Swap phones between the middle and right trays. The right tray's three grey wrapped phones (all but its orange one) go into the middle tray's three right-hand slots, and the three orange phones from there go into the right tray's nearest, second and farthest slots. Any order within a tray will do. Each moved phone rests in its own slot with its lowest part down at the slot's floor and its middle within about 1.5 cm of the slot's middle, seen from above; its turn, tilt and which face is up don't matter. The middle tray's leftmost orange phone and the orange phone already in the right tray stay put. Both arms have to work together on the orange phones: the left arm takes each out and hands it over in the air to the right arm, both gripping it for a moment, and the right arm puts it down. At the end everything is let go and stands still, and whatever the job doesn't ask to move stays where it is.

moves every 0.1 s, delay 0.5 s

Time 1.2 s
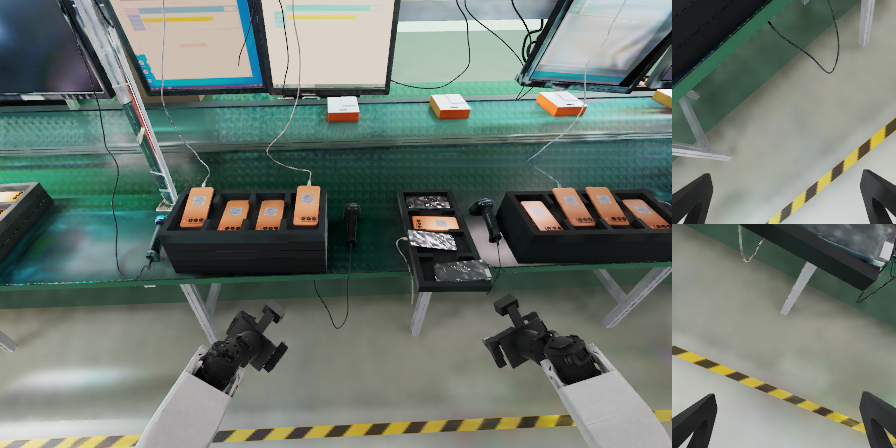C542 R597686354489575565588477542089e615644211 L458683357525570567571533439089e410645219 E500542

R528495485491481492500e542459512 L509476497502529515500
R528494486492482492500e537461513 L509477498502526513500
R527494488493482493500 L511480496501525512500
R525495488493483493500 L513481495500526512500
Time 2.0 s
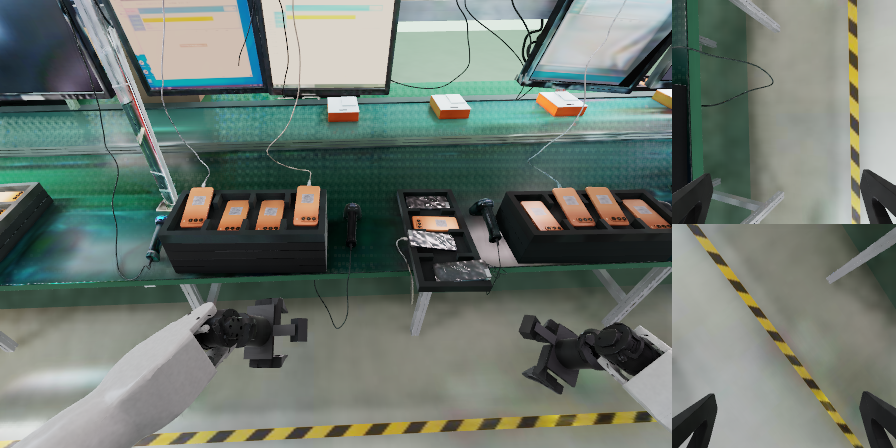C542 R610686338476591534551482584089e646618215 L470671348539584537490544411089e385623241 E500542

R520495489493485495500 L516481495500526512500
R519495492495486495500 L517480496500526511500
R518496494496488495500 L519480496501526510500
R513497495496491497500 L518481495501526511500
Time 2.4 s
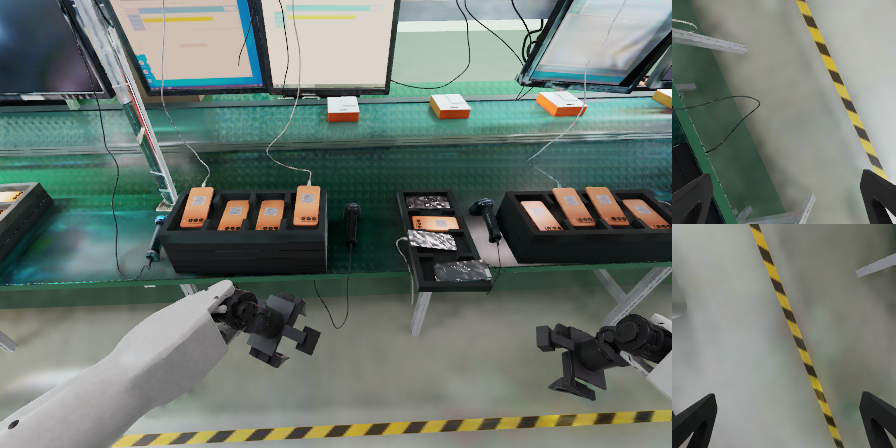C542 R616685333476595520532488594089e653609219 L476666345536590523455539419089e384618251 E500542

R510498496497494498500 L517482494500526512500
R506499499499497498500 L519482495500525511500
R504500499 L519482495500525510500
R502500499 L517485494500522509500e507476533
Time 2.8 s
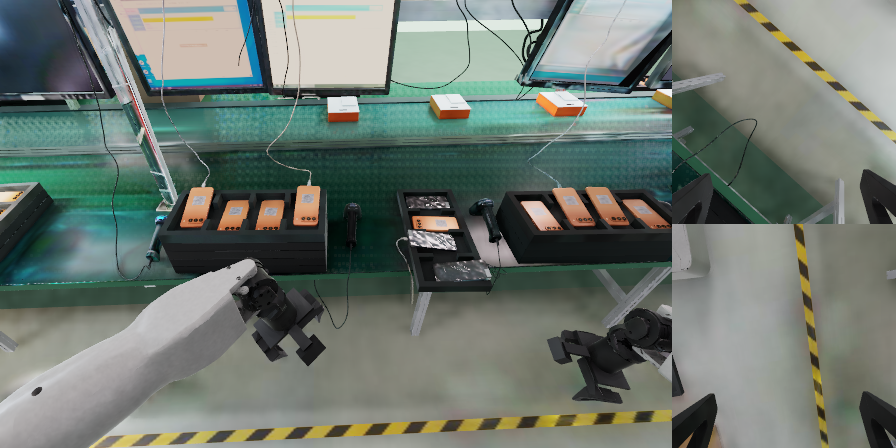C542 R623684327480598505509497600089e657603222 L481659340525596509420526445089e388615263 E500542

R502500500 L515486495500519508500e504470532
L509486499501516507500e501469529
L505486503502513506500e501472524
L503489504502507503500
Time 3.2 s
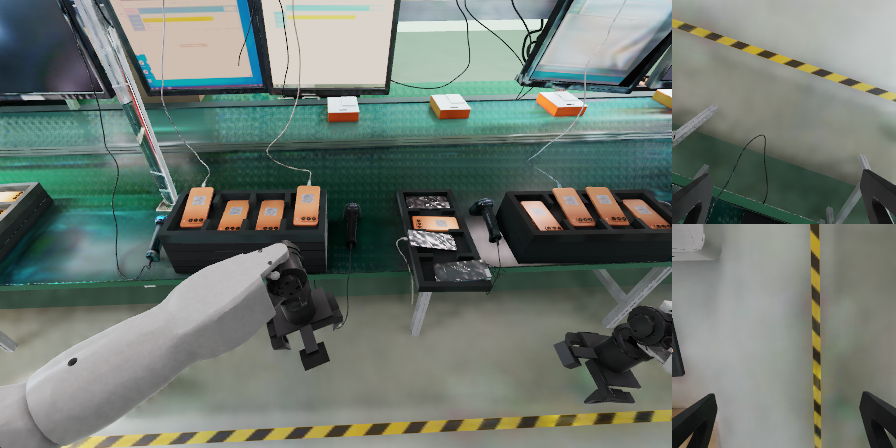C542 R625684326482598502504499600089e658601223 L486654337512599502404512473089e393612272 E500542

L501493504501503501500
Le497487507
Le497488506
L499497502
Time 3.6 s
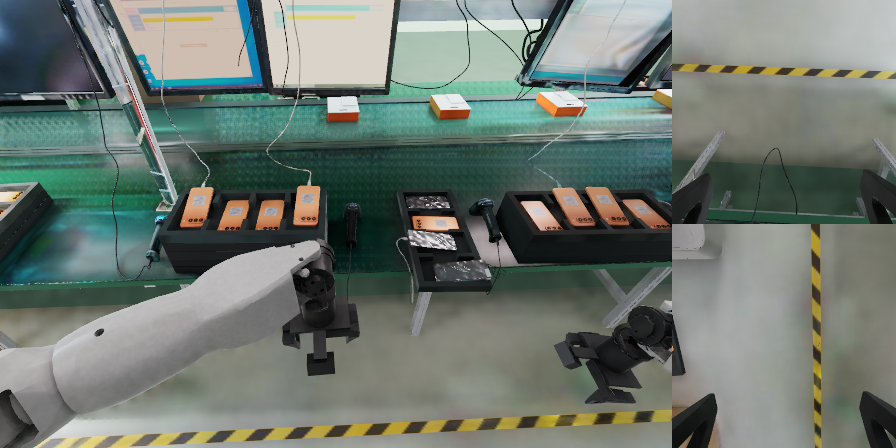C542 R625684326482598501503499600089e658601223 L491651333501600499400501498089e395605282 E500542

L498495504
L499502499
L498504498
L499502499
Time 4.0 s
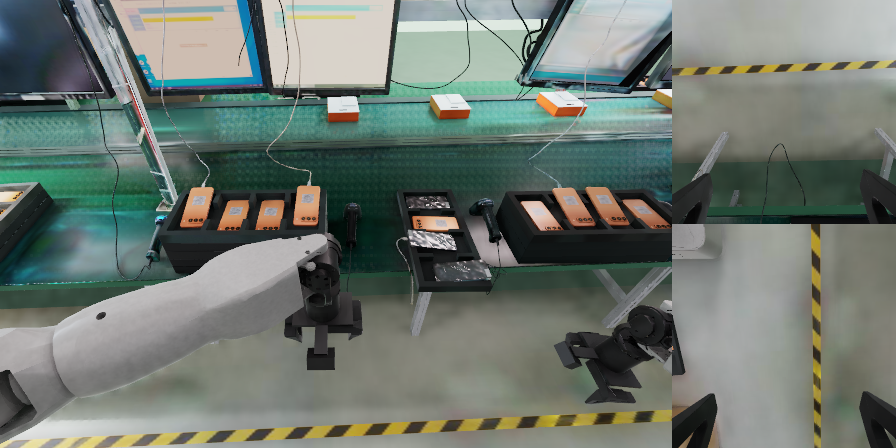C542 R625684326482598501503499600089e658601223 L493651332501600498400501502089e395600285 E500542

hold
hold
hold
B504502500
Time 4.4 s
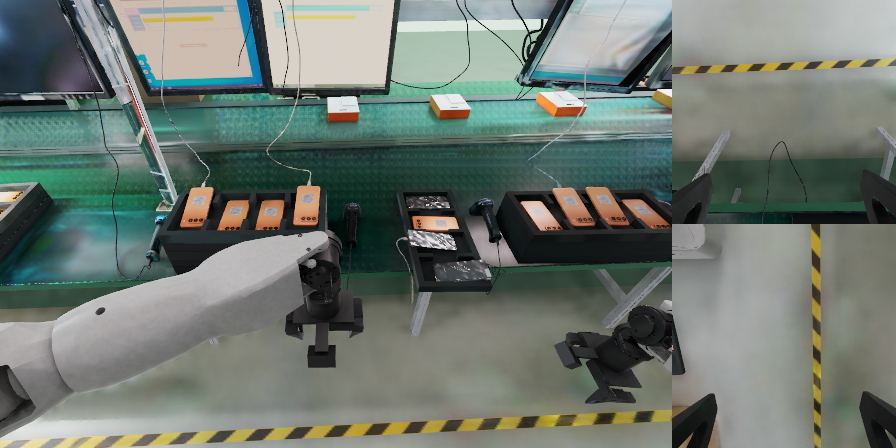C542 R626684326482598501503499600089e658601223 L492649334501600500400501502089e395599286 E500542

B509504500
B514505500
B517506500
B519507500
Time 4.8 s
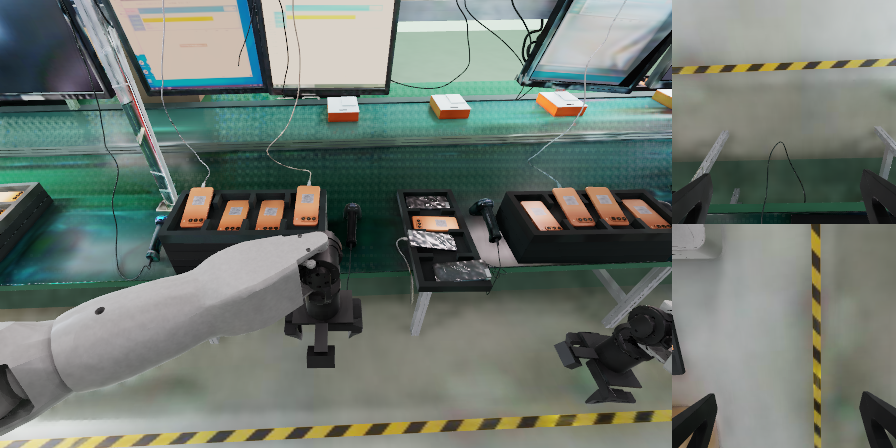C542 R626684326482598501503499600089e658601224 L492649334501600500400501501089e395599286 E500542

B519507500
B519508500
B519508500
B519508500
B519507500
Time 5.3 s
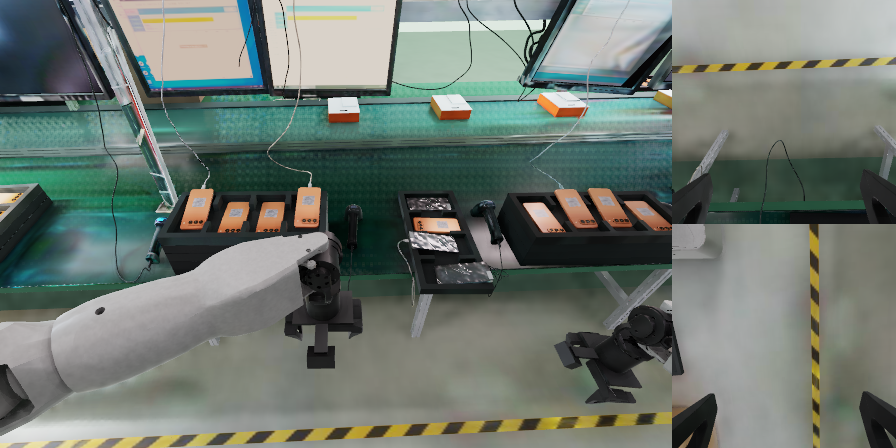C543 R631684328482598501502499600089e664602226 L498649335501600500400501501089e401599286 E500542

B519507500
B519507500
B519507500
B519508500
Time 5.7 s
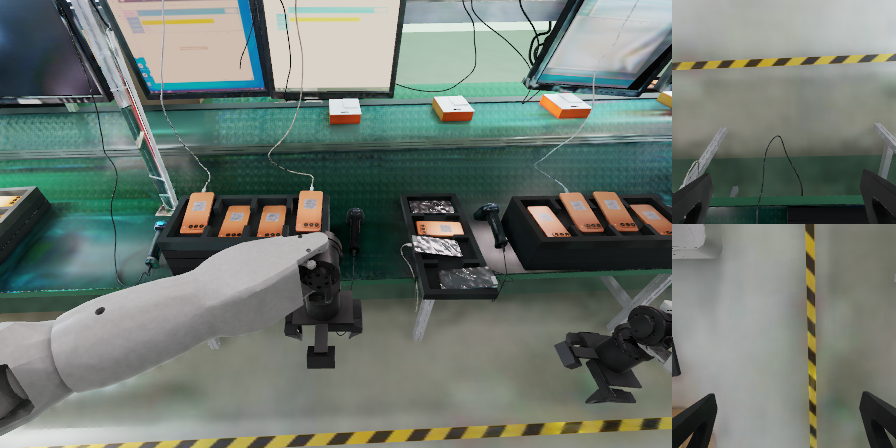C542 R625682327482598501502499600089e659600224 L492648334501600500400501500089e395597284 E500542

B519508500
B519508500
B519507500
B519507500
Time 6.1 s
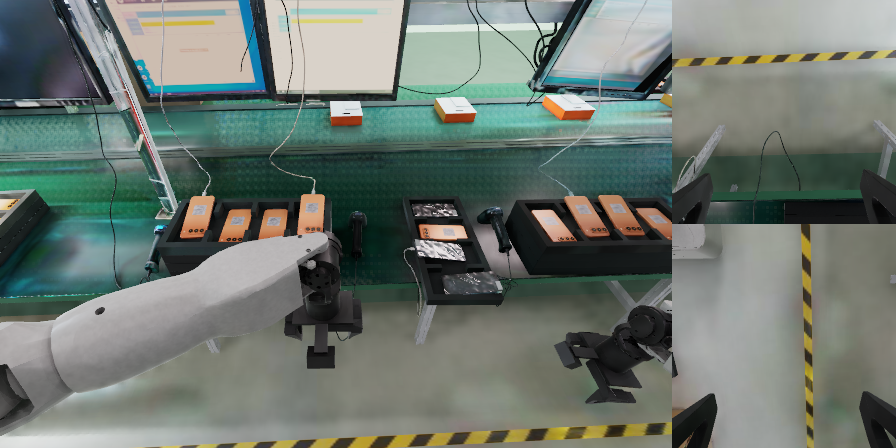C542 R627680326482598501502499600089e660597223 L494645333501600500400501501089e397595284 E500542

B519507500
B519507500
B519507500
B519508500
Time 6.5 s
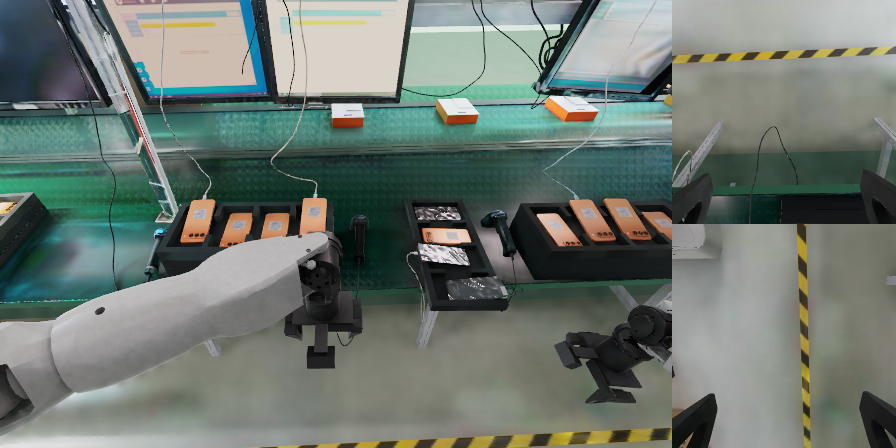C543 R623685325482598501501499600089e657602222 L489650331501600500400501500089e393599281 E500542

B519508500
B519508500
B519507500
B519507500
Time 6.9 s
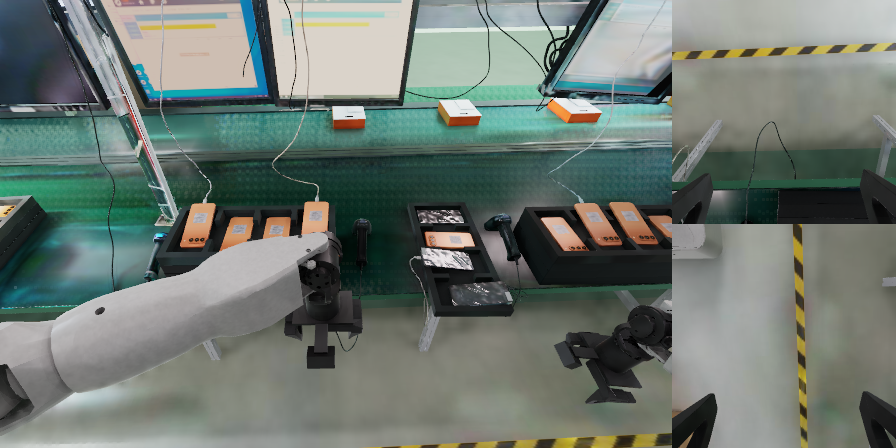C542 R628683328482598501502499600089e662600226 L495648335501600500400501500089e398598285 E500542

B519507500
B519507500
B519508500
B519508500
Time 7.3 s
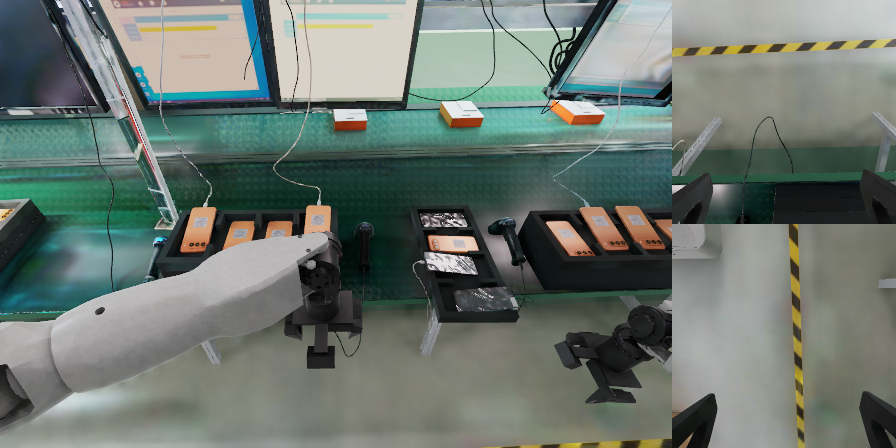C542 R628682327482598501501499600089e662599224 L494647333501600500400501500089e398597283 E500542

B519508500
B519507500
B519507500
B519507500
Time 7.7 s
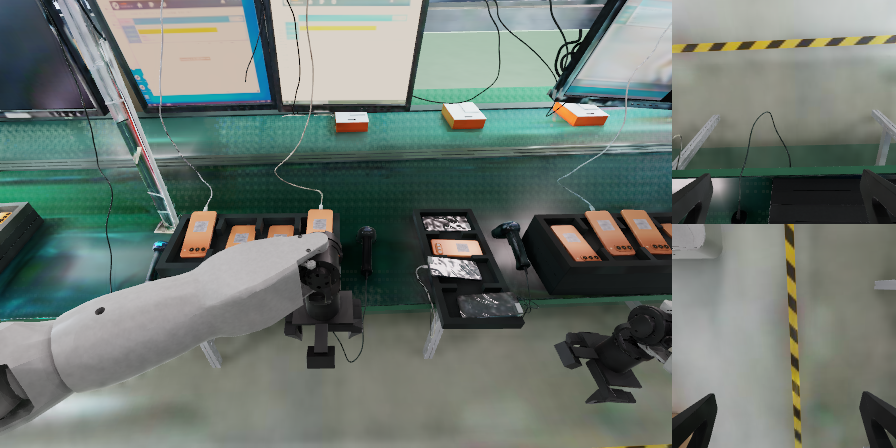C542 R625681325482598501503499600089e657599222 L491647333501600500400501501089e394596285 E500542

B519507499
B519508500
B519508500
B519508500
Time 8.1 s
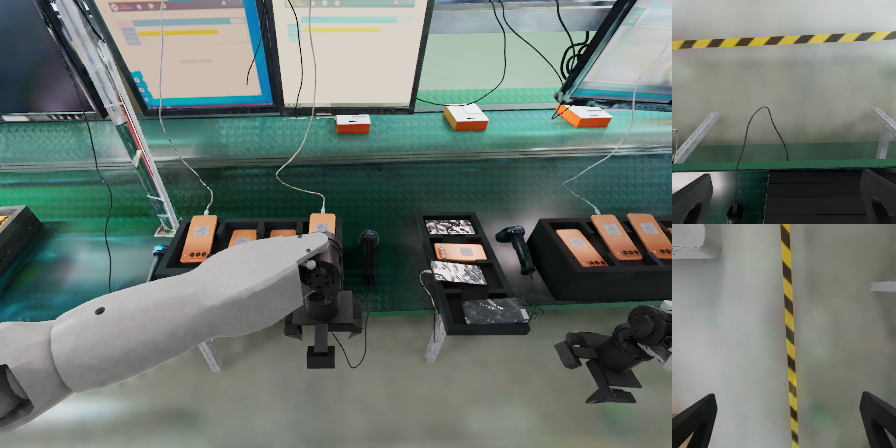C542 R624682324482598501501499600089e658600222 L490647330501600500400501499089e394597279 E500542

B519507500
B519507500
B519507500
B519507500
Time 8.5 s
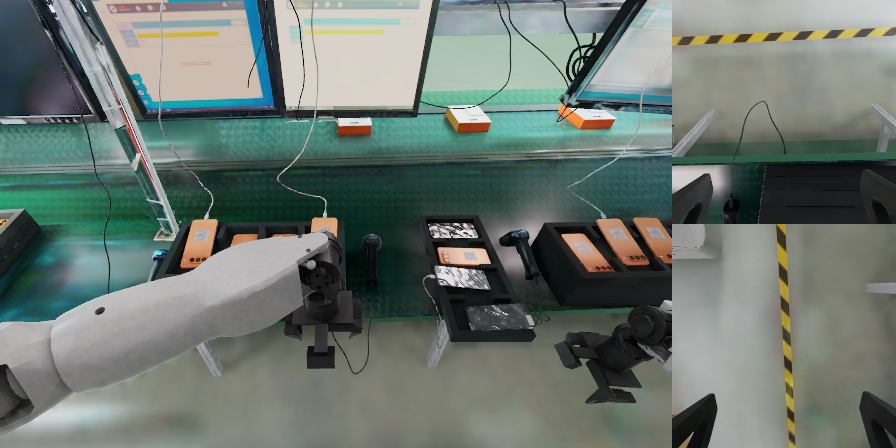C542 R626684326482598501502499600089e659601224 L492649333501600500400501500089e396599283 E500542

B519508500
B519508500
B519508500
B519507500
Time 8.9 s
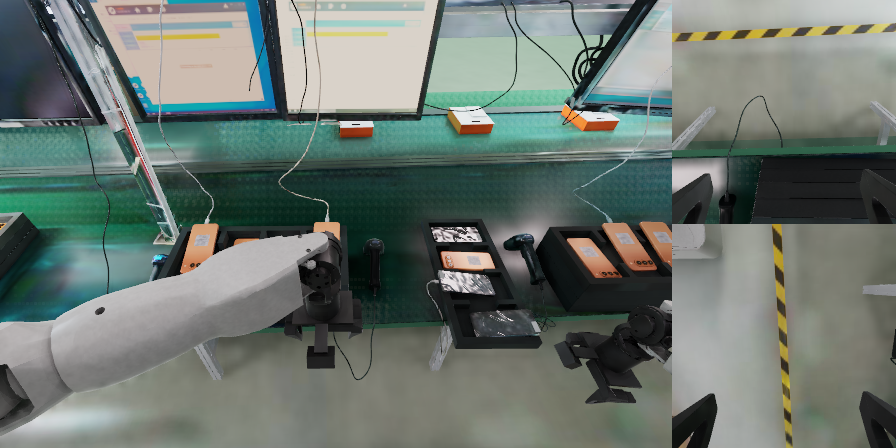C542 R624681326482598501503499600089e657599223 L491647334501600500400501501089e394596285 E500542

B519507500
B519507500
B518507500
B519508500
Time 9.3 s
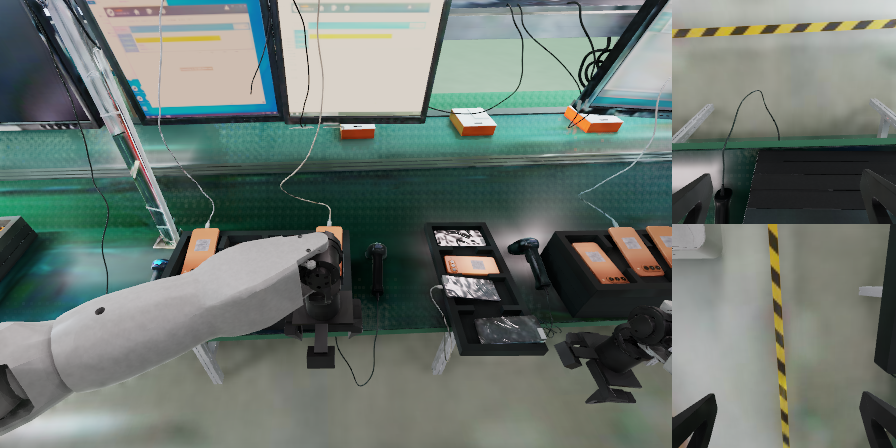C542 R631680327482598501502499600089e665597225 L497645334501600500400501500089e401595284 E500542

B519508500
B519508500
B519507500
B519507500
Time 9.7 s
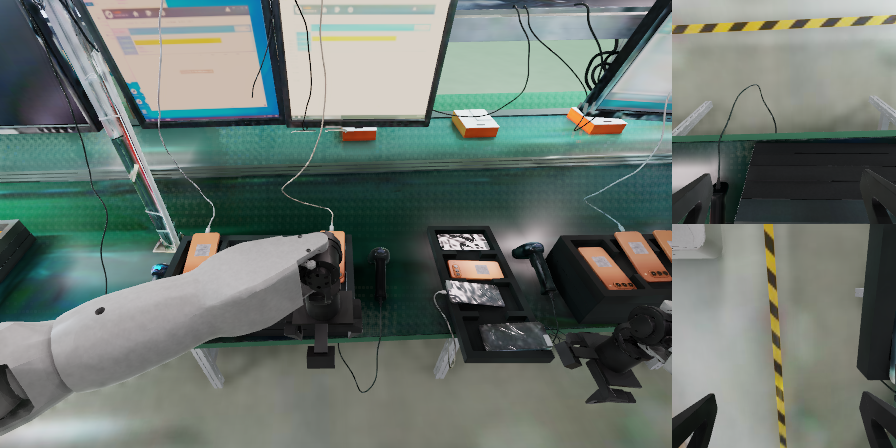C542 R625683326482598501502499600089e658600224 L491648333501600500400501500089e395598284 E500542

B519507500
B519507500
B519508500
B519508500
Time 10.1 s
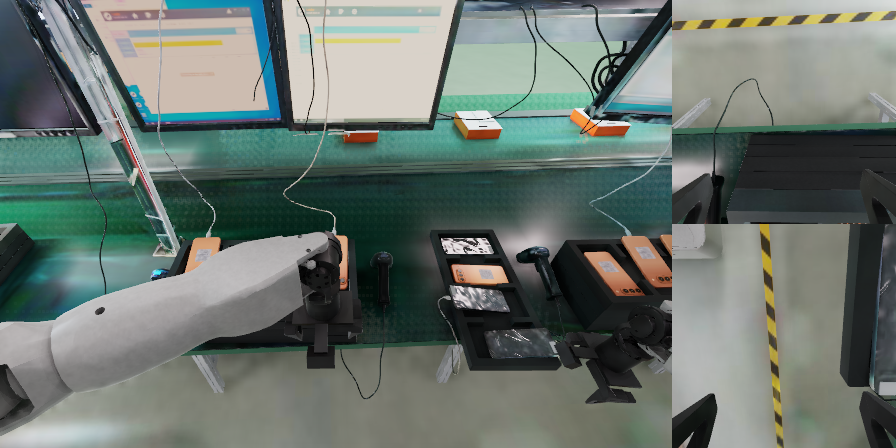C542 R627682329482598501503499600089e660599226 L493647337501600500400501501089e397597288 E500542

B519508500
B519507500
B519507500
B519507500
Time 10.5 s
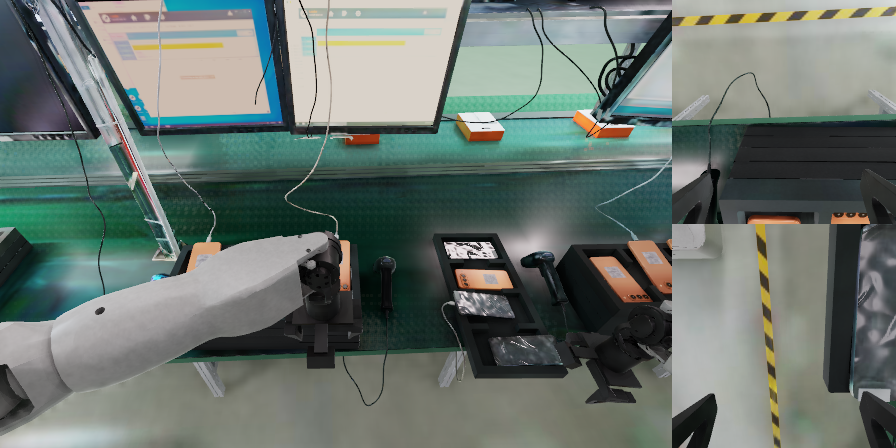C542 R627685328482598501501499600089e661603226 L493650333501600500400501499089e397600282 E500542

B519507500
B519507500
B519508500
B519508500
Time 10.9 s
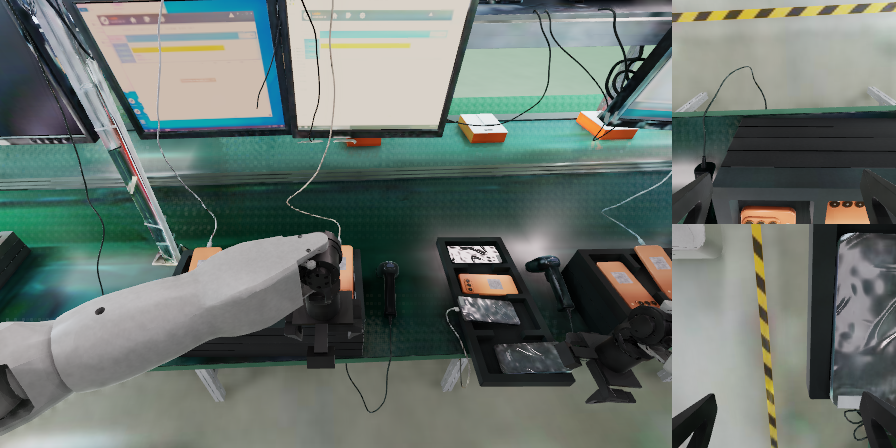C543 R631686327482598501502499600089e664604224 L497651334501600500400501500089e400601285 E500542

B519508500
B519507500
B519507500
B519507500
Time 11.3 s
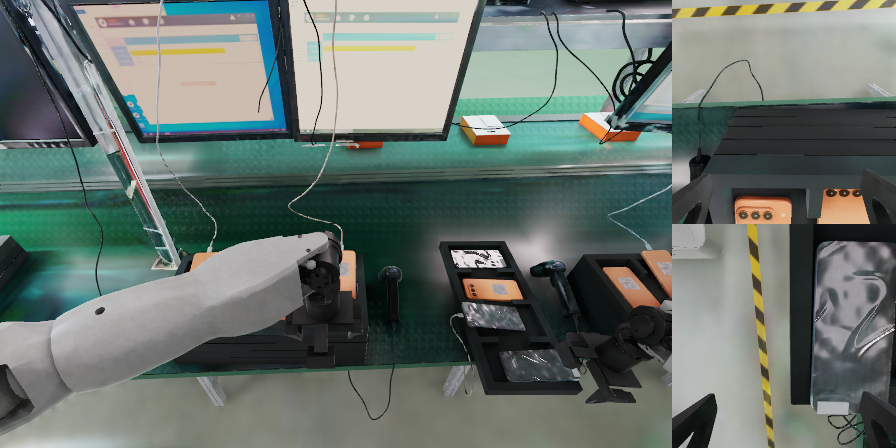C542 R627681327482598501502499600089e661599225 L494646334501600500400501500089e397596284 E500542

B519507500
B519508500
B519508500
B519508500
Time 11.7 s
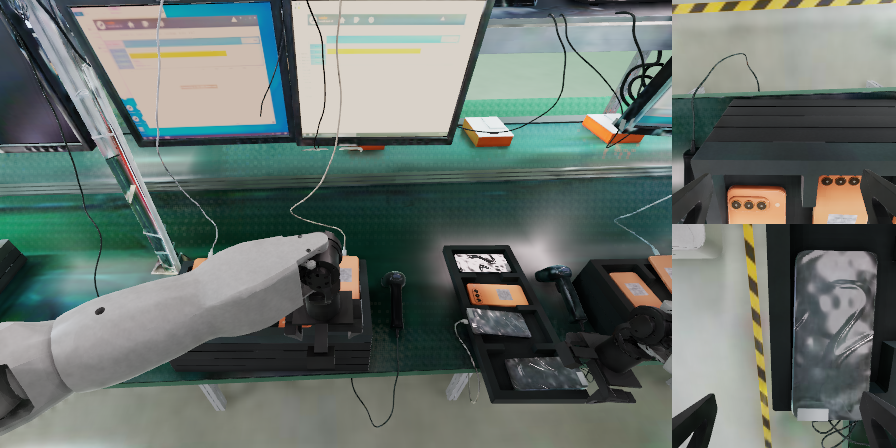C542 R629684325482598501502499600089e662601223 L495649332501600500400501500089e398599282 E500542

B519507500
B519507500
B519507500
B519507500
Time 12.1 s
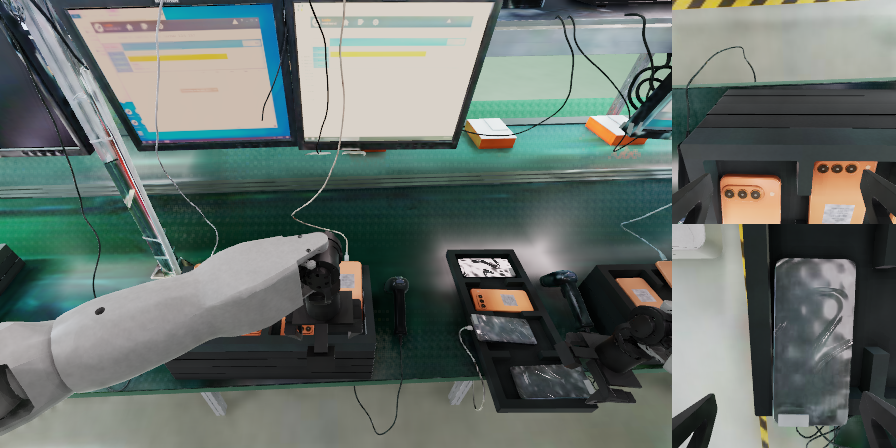C542 R628681324482598501502499600089e661598221 L495646331501600500400501501089e398596282 E500542

B519508500
B519508500
B519508500
B519507500
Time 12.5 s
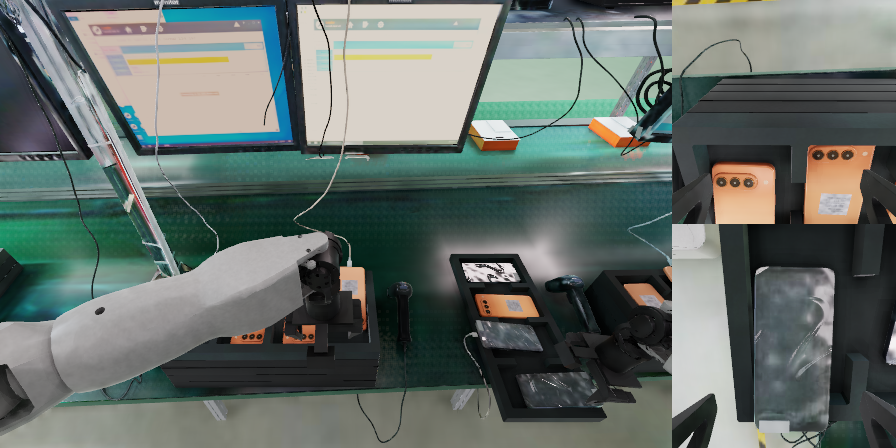C542 R626679331482598501501499600089e661596229 L493644337501600500400501499089e397594287 E500542

B519507500
B519507500
B519507500
B519508500
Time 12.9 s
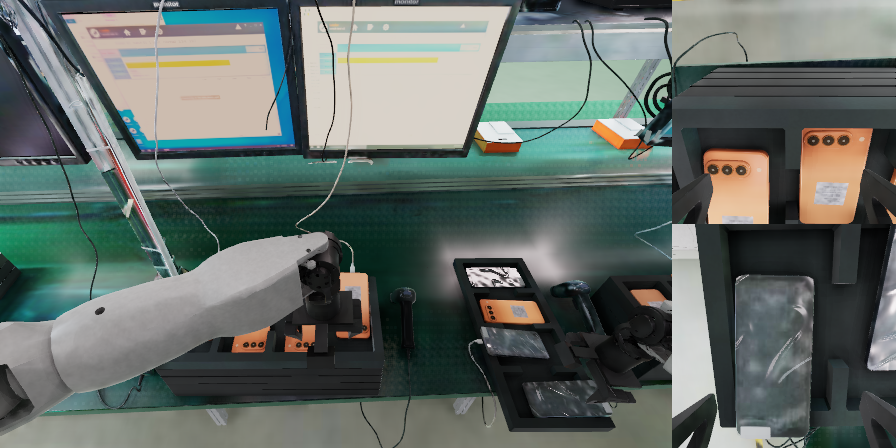C542 R624680326482598501502499600089e657597223 L490645333501600500400501501089e394595284 E500542

B519508500
B519508500
B519507500
B519507500
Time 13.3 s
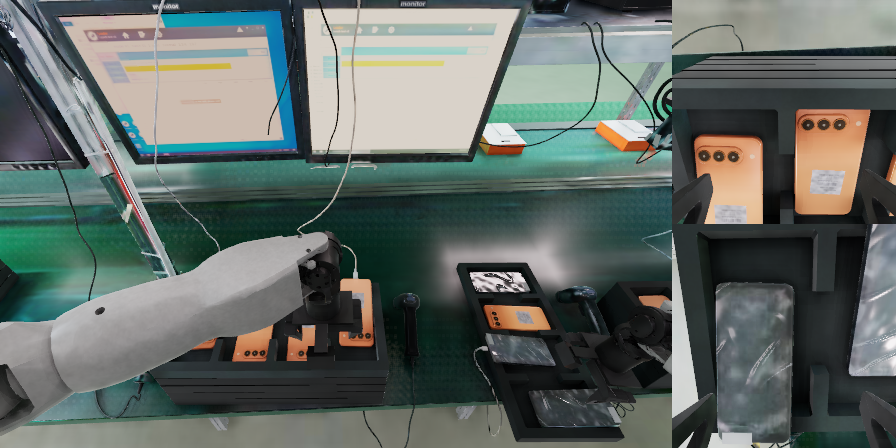C542 R626682326482598501503499600089e659599223 L493647334501600500400501501089e396597285 E500542

B519507500
B519507500
B519508500
B519508500
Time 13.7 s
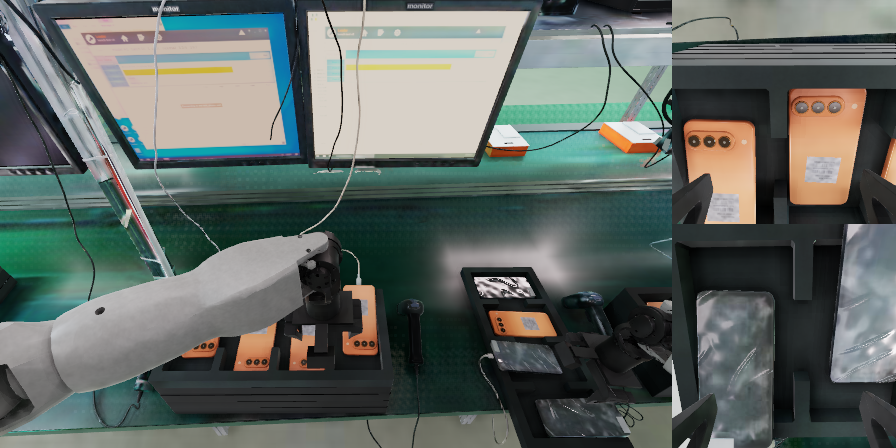C542 R628682329482598501501499600089e662599227 L495647335501600500400501500089e398597285 E500542

B519508500
B519507500
B519507500
B518507500
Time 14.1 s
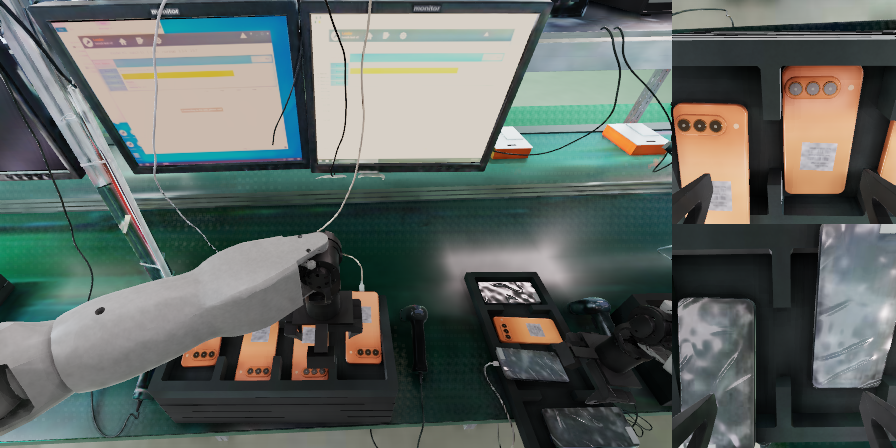C542 R627682326482598501502499600089e661599224 L494647333501600500400501500089e397597284 E500542

B518507500
B519507500
B519508500
B519508500
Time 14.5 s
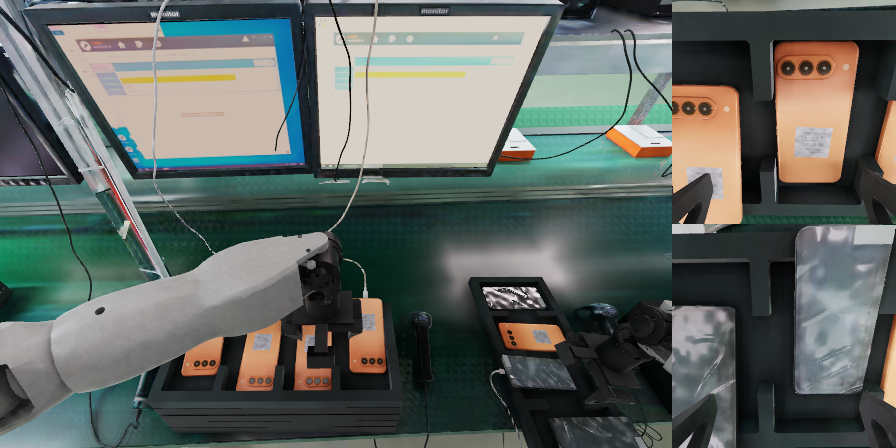C542 R626682329482598501500499600089e661599227 L493647333501600500400501498089e397597282 E500542

B519508500
B519507500
B519507500
B514505500
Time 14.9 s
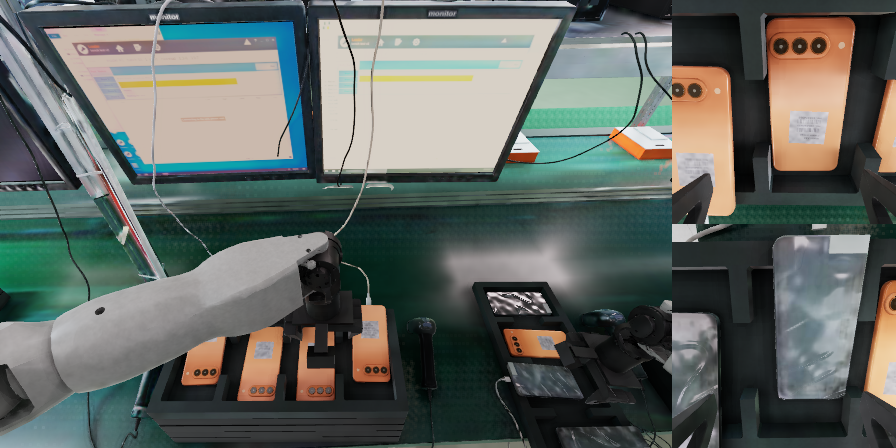C542 R628682323482598501502499600089e661600221 L494647330501600500400501500089e398597281 E500542

B510504500
B505502500
hold
hold
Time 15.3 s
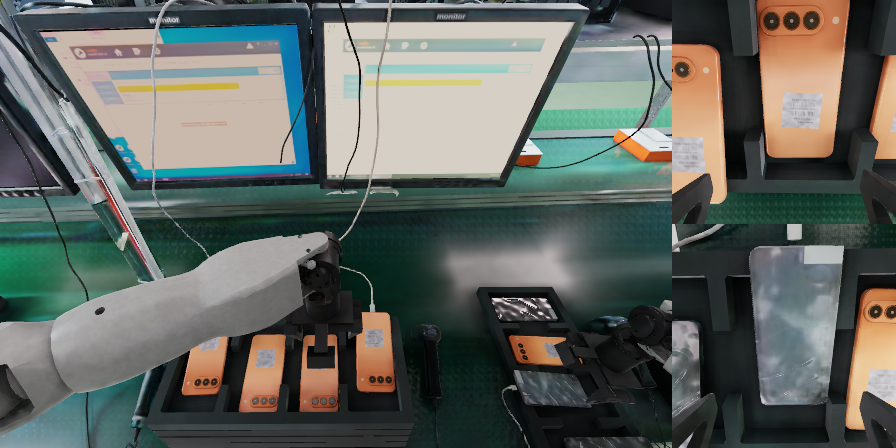C542 R627683327482598501502499600089e660601224 L493648334501600500400501500089e397598284 E500542

hold
E457604
E457604
E478560
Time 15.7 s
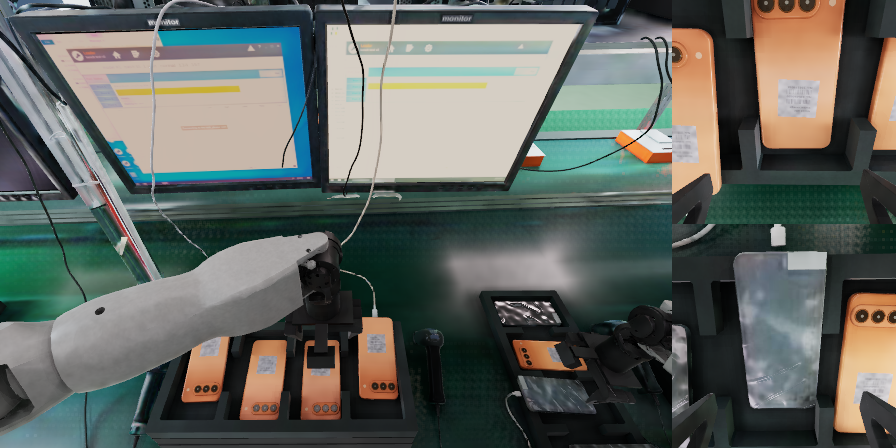C543 R626680327482598501502499600089e659597225 L492645335501600500400501500089e395594285 E499544

E500510
hold
hold
R500503499 L500502500
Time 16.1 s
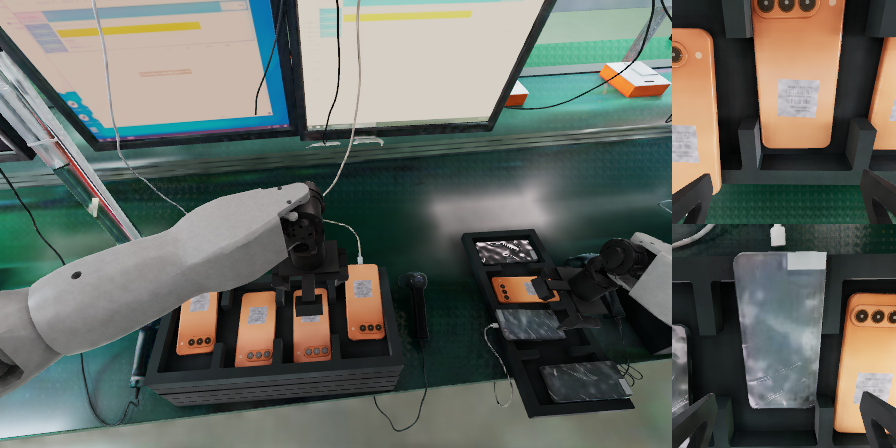C551 R619678335482598500495499600089e659595235 L485643333501600500400501493089e392593277 E495554

R499505499499499500500 L500504499
R498514497 L499514495e496491502
R496522496 L498523492500500501500e494491500
R493524495499499500500 L493525493
R494522496 L494522496500498501500
R497516499 L497524494
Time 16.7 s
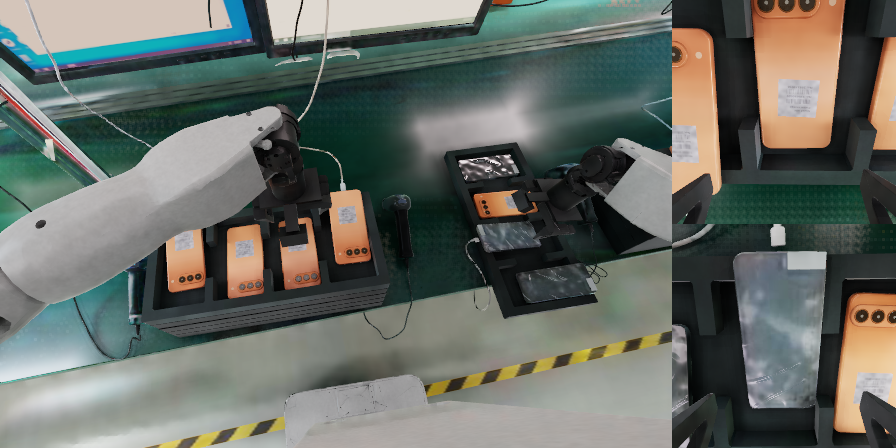C563 R610679340483598498486499599089e658596244 L477644326501600500401501485089e389593262 E491563

R499512501 L498523493e499501498
R499512501 L499520494e499498501
R500513501 L498514499
R500514500 L498509505
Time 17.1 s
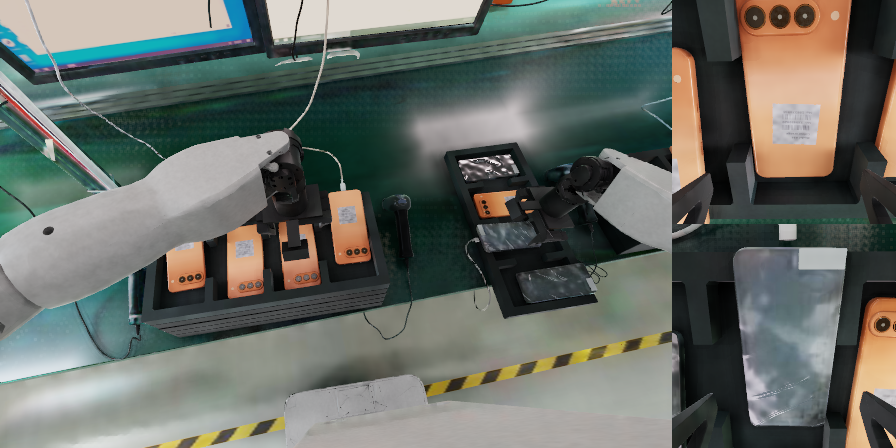C563 R609687338483599496484501599089e656600244 L476652324500600501401500484089e388592261 E491563

R498515500 L499511503
R499513500 L501513500
R499510501 L500515499
R499506501 L501512498
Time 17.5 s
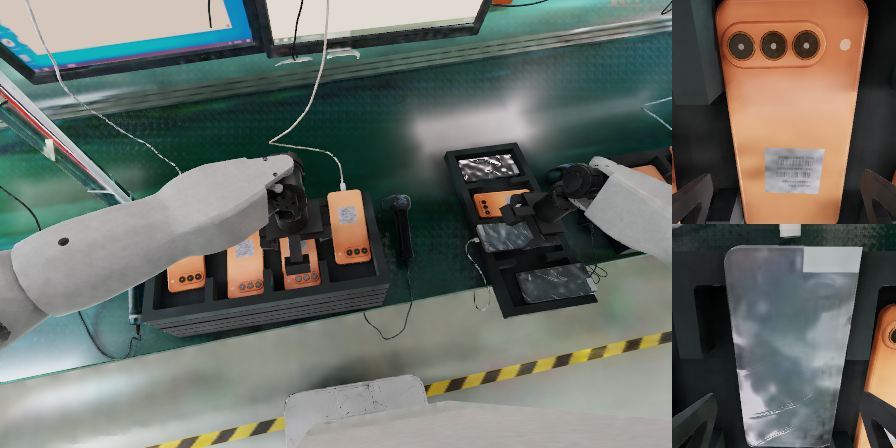C563 R609691338484599497485501599089e655603244 L476662320499600498401499484089e388593260 E491563

R499503501 L502508498
L501506498
L501505499
L501505499
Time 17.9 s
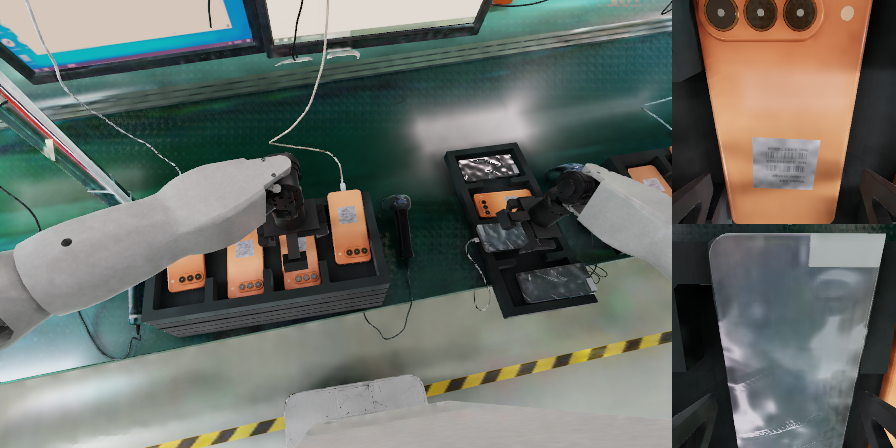C563 R609696338483599496485501599089e653605244 L474664323499600500402499482089e388593260 E491563

L501504499
L501504499
L501504499
L501504499
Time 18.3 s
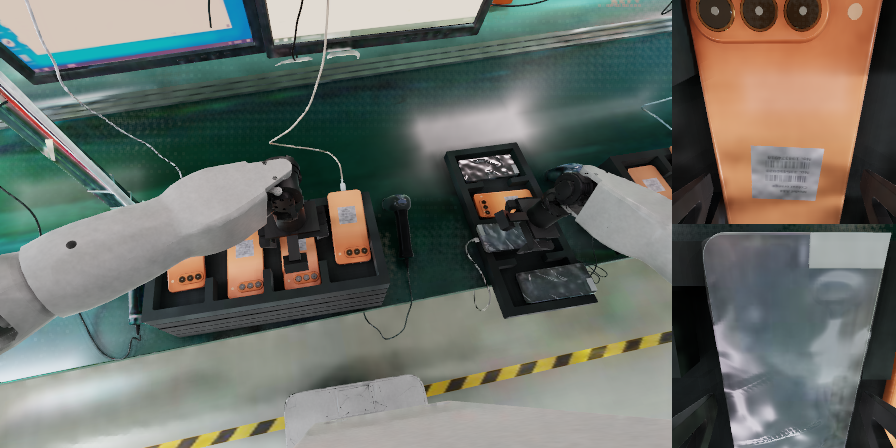C563 R609697338483599497485501599089e652605244 L475666322500600500401500483089e388594260 E491563

L500503499
L499502499
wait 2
R500500500499500500460 L499501500500500501460
R500500500500500500460 L499501500500500501460
R500500500500500500460 L499500500500500501460
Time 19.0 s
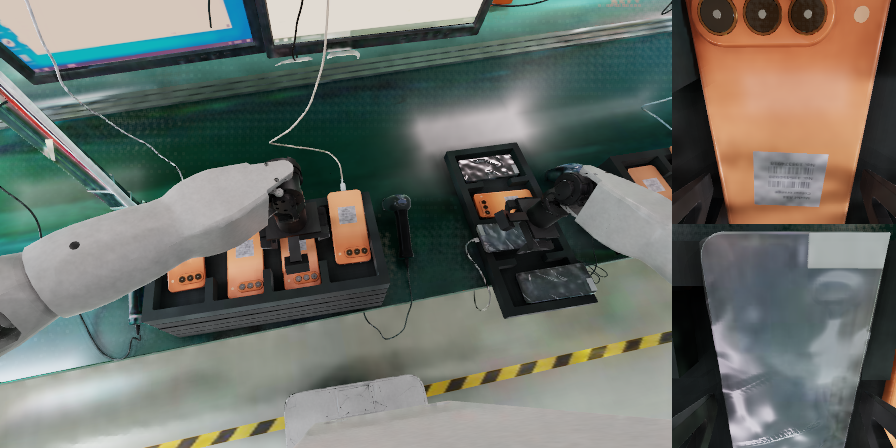C563 R609697338483599497485501599089e652606244 L475666322500600499401500483089e388595260 E491563

R500500499499500499460 L499500500500500500460
R500500499499500500460 L499500500500500500460
hold
hold
hold
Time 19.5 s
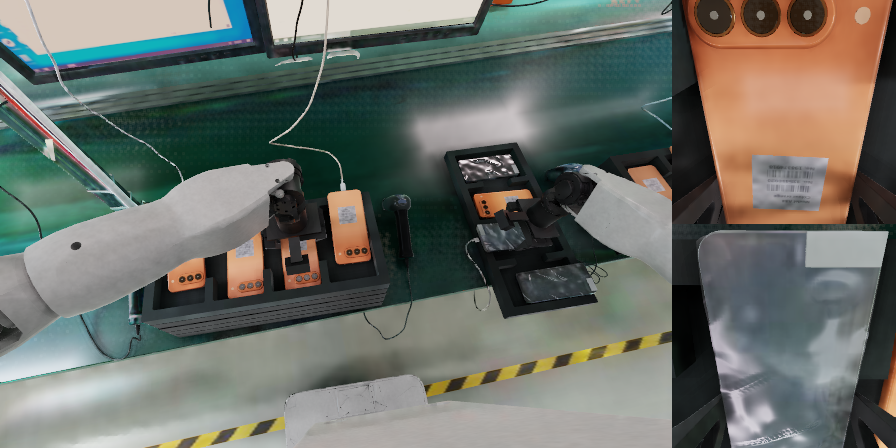C563 R609697339483599497485501599075e652606245 L475667322500600499401500483075e389595260 E491563

R501500499 L499499501
R502499498 L498499502
R503495497 L497495503
R504492496 L496491504
R503482500 L497482503
R504475501 L497474502
R501470502 L499467502
R500469502 L501463502501500498490
